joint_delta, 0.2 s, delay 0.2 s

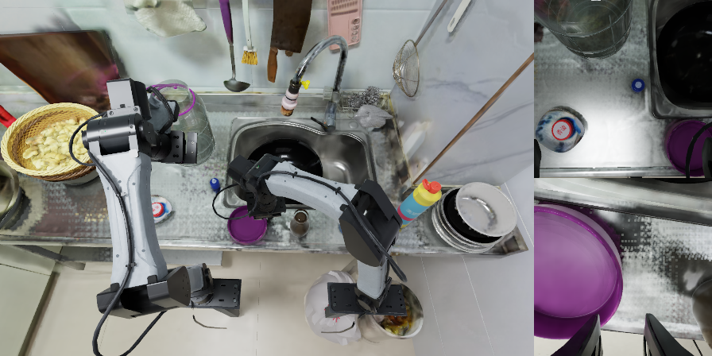R joints 54 109 86 -67 0 44, 210 57 81, 0 0 -100, 17 -99 0, 28. L joints 13 76 99 -83 7 12, 274 276 314, 51 1 -86, 0 -100 -1, 98. Camera -99 35 845, 49 3 -87, 4 -100 -1

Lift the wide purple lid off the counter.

R498522450570499497499
